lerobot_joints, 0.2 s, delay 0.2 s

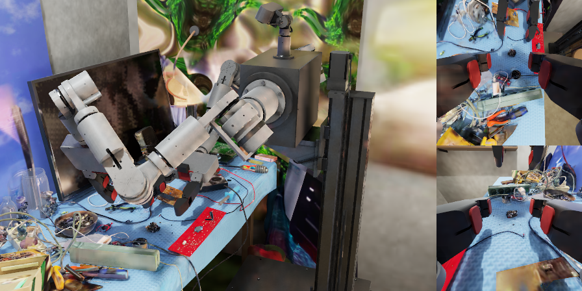R joints -23 88 126 63 -109 -43 10, 349 196 71, 6 95 -29, 100 -6 0, 106. L joints -132 -52 100 -99 -88 117 48, 381 346 160, -6 -56 -83, -100 4 4, 106. Camera -420 1593 866, 35 -87 -34, -93 -37 0
{"right_j1.pos": -23.0, "right_j2.pos": 88.2, "right_j3.pos": 125.6, "right_j4.pos": 62.8, "right_j5.pos": -109.4, "right_j6.pos": -42.6, "right_j7.pos": 9.8, "right_grip.pos": 100, "left_j1.pos": -132.3, "left_j2.pos": -52.0, "left_j3.pos": 100.0, "left_j4.pos": -99.0, "left_j5.pos": -87.7, "left_j6.pos": 117.5, "left_j7.pos": 47.7, "left_grip.pos": 100}

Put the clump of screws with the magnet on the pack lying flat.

{"right_j1.pos": -23.7, "right_j2.pos": 89.1, "right_j3.pos": 126.1, "right_j4.pos": 62.0, "right_j5.pos": -108.5, "right_j6.pos": -41.7, "right_j7.pos": 9.5, "right_grip.pos": 100, "left_j1.pos": -134.2, "left_j2.pos": -51.8, "left_j3.pos": 101.2, "left_j4.pos": -99.3, "left_j5.pos": -87.4, "left_j6.pos": 118.3, "left_j7.pos": 46.2, "left_grip.pos": 100}
